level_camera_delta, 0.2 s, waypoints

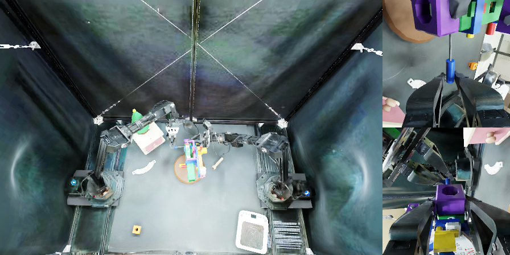R 10 1085 436, -99 -1 -14, -1 100 -3, 36. L -79 1080 411, 7 71 -70, 12 -71 -70, 9. Camera 1256, 2 90 44, 100 -2 0

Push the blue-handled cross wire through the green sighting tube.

R500500500500500500464 L499501500499501500491
